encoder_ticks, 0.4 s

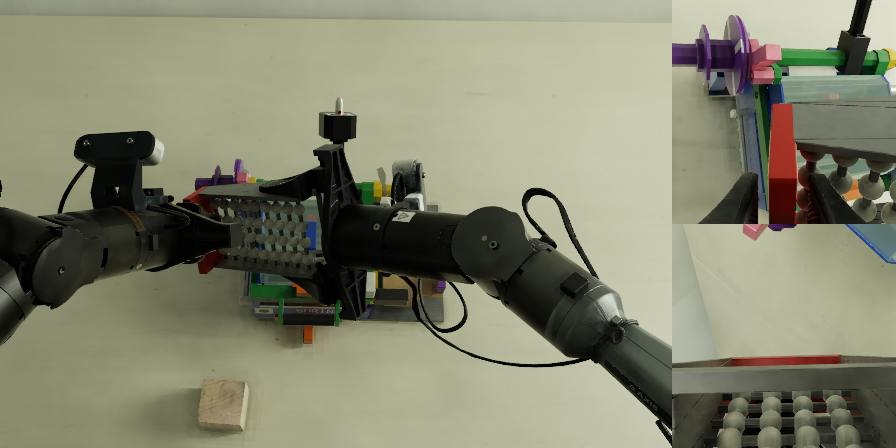R joints 39 87 -58 67 29 45, 278 30 238, 31 79 -52, -71 -17 -68, 80. L joints -29 74 -54 -15 39 -15, 285 116 221, 47 -40 -79, -15 -92 37, 23. Camera 3 2 849, 42 -3 -91, 0 -100 4
2489,3034,1388,2813,2376,2555,80,1718,2890,1428,1880,2492,1879,23

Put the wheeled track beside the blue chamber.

2488,3034,1388,2813,2382,2567,39,1743,2833,1395,1885,2588,1886,25
